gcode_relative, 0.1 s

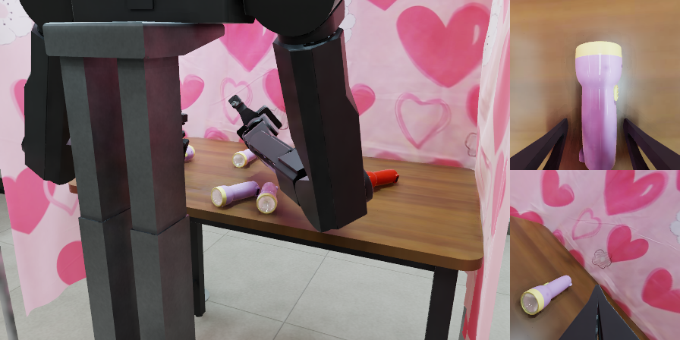R 499 81 148, 89 46 4, 33 -69 65, 0. L 450 333 20, 38 3 -92, -5 -100 -6, 66. Camera -569 -399 377, 87 40 -30, 42 -91 0

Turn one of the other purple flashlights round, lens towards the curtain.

T1 G91 G1 X0.9 Y-2.1 Z-0.3 A-0.1 B-0.2 C-0.1 S0.0
T2 G91 G1 X1.0 Y-2.0 Z12.7 A0.1 B-0.4 C-0.2 S66.6
